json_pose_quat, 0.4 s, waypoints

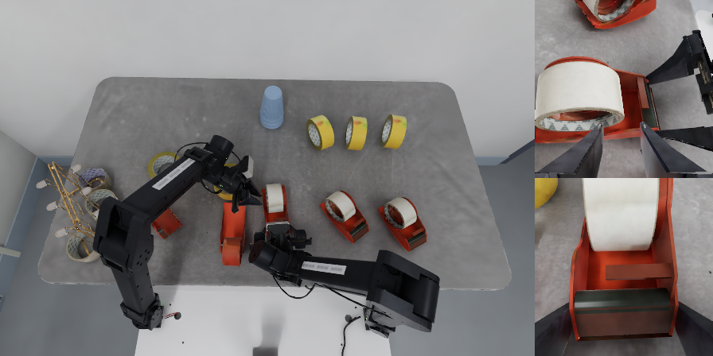R 239 -40 31, 74 6 -67, 8 -100 0, 69. L 306 20 107, -21 -74 -64, -95 0 30, 26. Camera 0 1 907, 42 -1 -91, 1 -100 1
{"right": {"position": [0.239, -0.040, 0.031], "rotation": [0.015, -0.913, -0.039, -0.405], "gripper": 0.069}, "left": {"position": [0.306, 0.020, 0.107], "rotation": [0.381, 0.682, -0.597, 0.183], "gripper": 0.026}}

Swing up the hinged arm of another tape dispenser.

{"right": {"position": [0.245, -0.043, 0.032], "rotation": [-0.011, -0.910, -0.004, -0.415], "gripper": 0.088}, "left": {"position": [0.306, 0.021, 0.107], "rotation": [0.381, 0.682, -0.597, 0.182], "gripper": 0.027}}
